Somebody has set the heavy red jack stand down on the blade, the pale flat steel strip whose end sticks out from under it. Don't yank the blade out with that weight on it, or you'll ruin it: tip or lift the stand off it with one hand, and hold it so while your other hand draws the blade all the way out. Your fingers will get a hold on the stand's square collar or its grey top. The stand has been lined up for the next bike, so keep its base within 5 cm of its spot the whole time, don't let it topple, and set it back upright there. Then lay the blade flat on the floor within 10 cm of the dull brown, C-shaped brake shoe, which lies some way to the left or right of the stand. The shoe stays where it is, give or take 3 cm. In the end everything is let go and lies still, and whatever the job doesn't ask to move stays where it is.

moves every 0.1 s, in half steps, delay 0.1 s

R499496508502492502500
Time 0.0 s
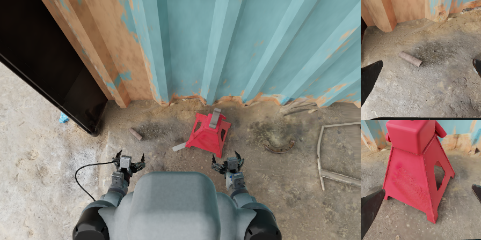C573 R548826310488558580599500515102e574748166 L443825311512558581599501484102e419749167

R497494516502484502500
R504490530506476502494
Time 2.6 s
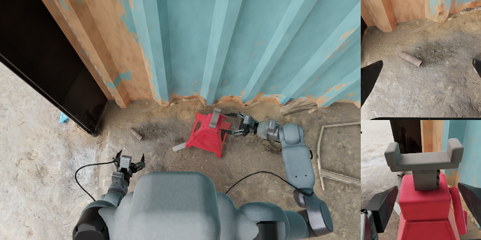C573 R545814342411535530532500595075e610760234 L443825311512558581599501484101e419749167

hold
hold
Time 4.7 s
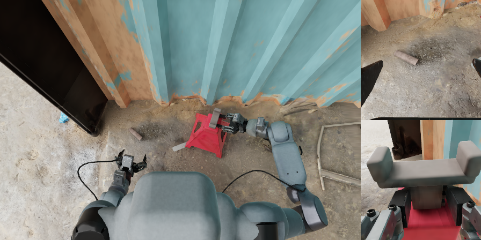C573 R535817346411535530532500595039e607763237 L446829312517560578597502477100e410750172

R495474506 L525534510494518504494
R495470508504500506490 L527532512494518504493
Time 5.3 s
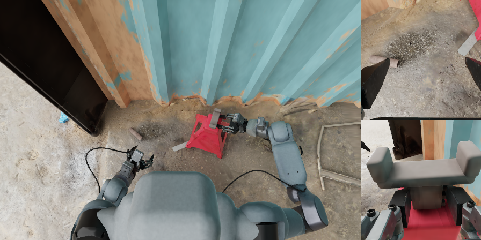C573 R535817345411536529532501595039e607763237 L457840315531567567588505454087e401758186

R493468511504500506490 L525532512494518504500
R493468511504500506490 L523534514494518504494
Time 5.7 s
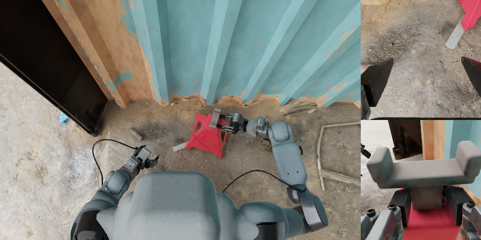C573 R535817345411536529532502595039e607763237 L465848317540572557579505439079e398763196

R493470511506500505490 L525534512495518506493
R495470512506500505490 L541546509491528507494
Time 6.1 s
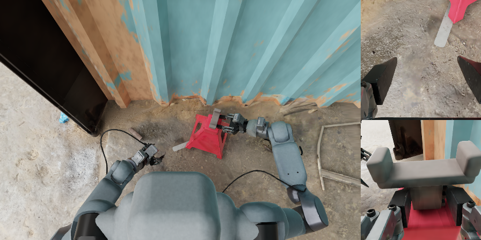C573 R535817345411535529532502595039e607763237 L472856319545576547568505427072e396768209

R495466512506500505490 L541546509491524509493
R495466512506500505490 L536534517494520504495
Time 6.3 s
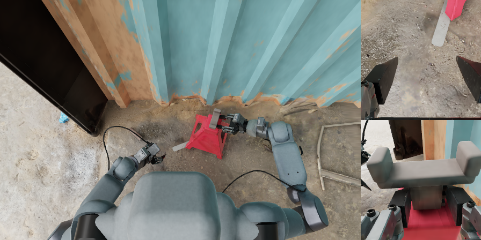C573 R535817345411535529532502595039e607763237 L475860319546578541563504422068e396769214

R495462514506500505490 L536534519494518504491
R493460517506500505490 L543544517493520507492
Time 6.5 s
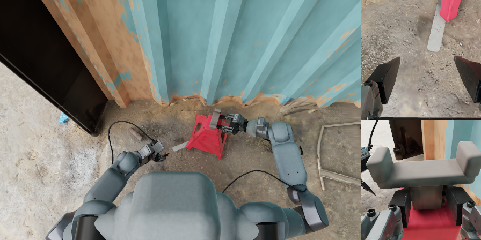C573 R535816345411535529532502595039e607763237 L479863321548580536557503418064e398772221

R493458517506500505490 L550540520495520506495
R493458517506500505490 L537536515495516506492
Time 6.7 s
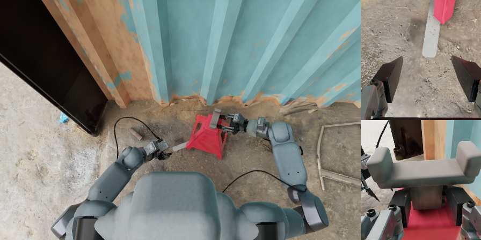C573 R535816345411535529532502595039e607762237 L484867323549582531550503414058e400774228

R493458517508500505490 L529530512494514504492
R493460517508500505490 L523524510496512502495
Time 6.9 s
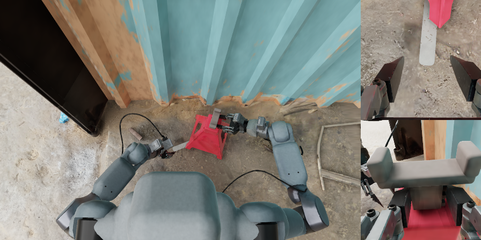C573 R535815345411535529532503595039e608762237 L488870324549583526545502411054e403776234

R493460517506500505490 L517520511498508502500
R493462517506500505490 L513516507496506502500
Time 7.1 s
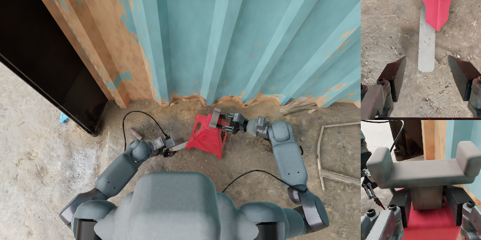C573 R535815345411535529532502595039e608762237 L491872325550584524542501409051e405777238

R493462517506500505490 L510512505498506502500
R493462517508500505490 L509510507498506502500
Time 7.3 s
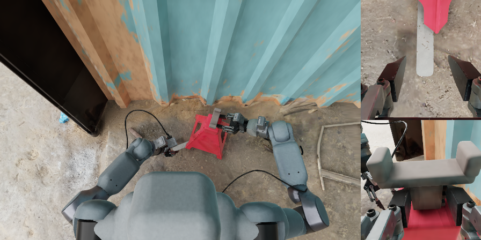C573 R535815345411535529532503595039e608762237 L492873326550584522539500408051e406777240

R493460517508500505490 L510510501
R493458517508500505490 L504506504
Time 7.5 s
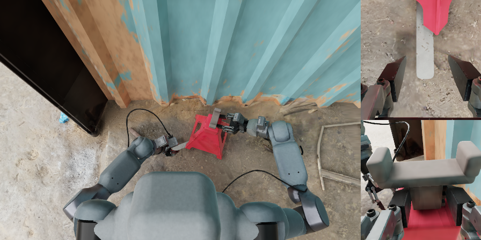C573 R535815345411535529532503595039e608762237 L494874326550584520538500407051e407777242

R495454518508500505490 L498504500
R495454516506500505490
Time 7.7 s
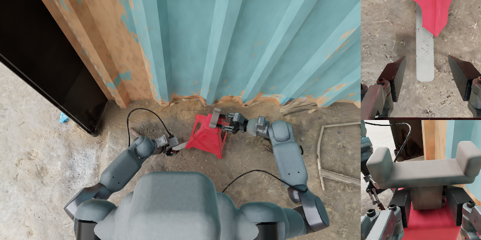C573 R535814345411535529532502595039e608762237 L494875326550584520537499407051e407778243

R495456516506500505490
R493460515506500505490
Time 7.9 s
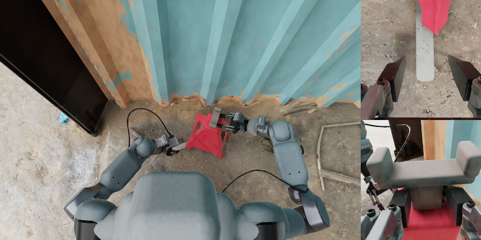C573 R535813345411535529532503595039e608762237 L494875326550585520537499407051e407778243

R493462517506500505490
R493464517508500505490
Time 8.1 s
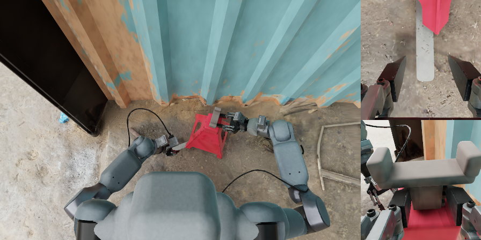C573 R535813345411535529532503595039e608762237 L494875326550585520537499407051e407778243

R495464516508500505490
R495464516508500505490
R495464516506500505490
R495464516506500505490
R495466516506500505490
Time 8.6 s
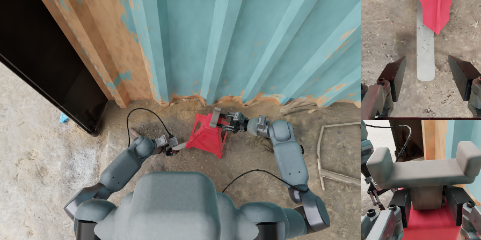C573 R534813345411535529531503595039e608762237 L494875326550585520537500407051e407778243

R495466518508502505490
R495466518508502505490
R495466516506500505490e506494505
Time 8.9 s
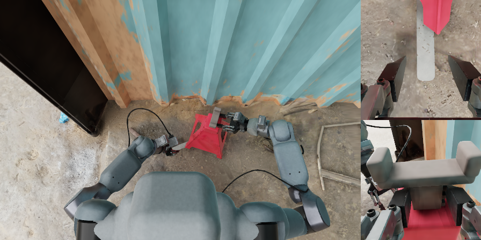C573 R535813345411535529532503595039e608762237 L494875326550585520537500407051e407778243

R493466515506500505490e506494505
R493468515508500503490
